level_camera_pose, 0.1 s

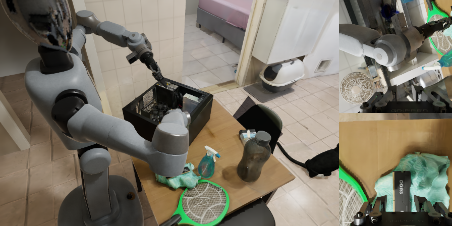R 19 890 587, -3 99 -15, -43 12 90, 44. L -22 549 822, 50 35 -79, 11 88 46, 25. Camera 973, 0 66 75, 100 0 0
R505723397497599485457512590044 L495637455550535421511588546025

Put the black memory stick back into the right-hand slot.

R505724397497599485457512590045 L495637455550535421511588546026
